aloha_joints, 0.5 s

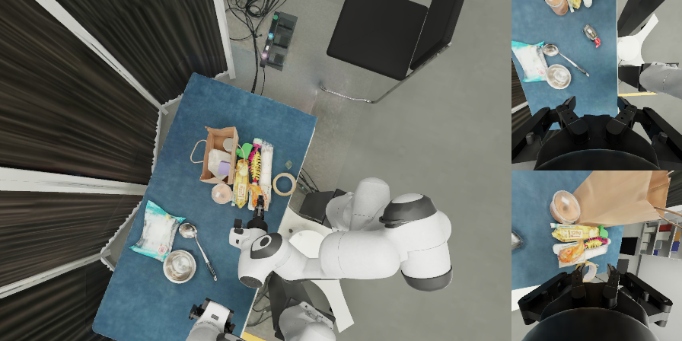R joints 13 -14 27 -152 -37 115 2, 340 -141 207, 19 -65 -73, 19 -71 68, 46. L joints 0 -40 -1 -153 0 113 46, 332 245 309, -1 1 -100, -100 3 1, 85. Camera 362 -160 1422, 3 -7 -100, -91 -40 0
[0.004, -0.692, -0.017, -2.675, -0.006, 1.972, 0.802, 1.00, 0.235, -0.252, 0.465, -2.653, -0.649, 2.012, 0.027, 0.54]

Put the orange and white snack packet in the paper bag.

[0.004, -0.692, -0.017, -2.675, -0.006, 1.972, 0.802, 1.00, 0.376, 0.462, 0.538, -2.383, -0.957, 1.679, 0.616, 0.55]
